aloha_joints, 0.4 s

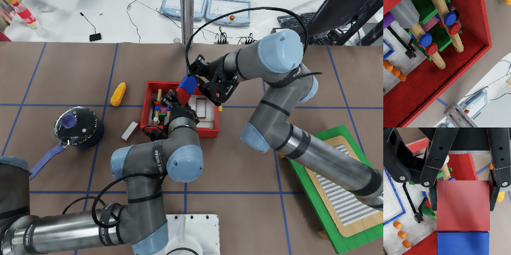R joints 42 -53 101 -61 110 -79, 554 -46 281, 35 50 -79, 34 72 61, 62. L joints -16 -137 -101 -83 -45 145, 502 12 243, 83 7 -55, 34 72 61, 50. Camera 188 -20 788, 36 -1 -93, 0 -100 1
[-0.281, -2.392, -1.761, -1.448, -0.781, 2.522, 0.57, 0.738, -0.925, 1.757, -1.069, 1.915, -1.376, 0.71]

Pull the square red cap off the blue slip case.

[-0.281, -2.392, -1.761, -1.448, -0.781, 2.522, 0.11, 0.725, -0.906, 1.712, -1.036, 1.913, -1.371, 0.72]
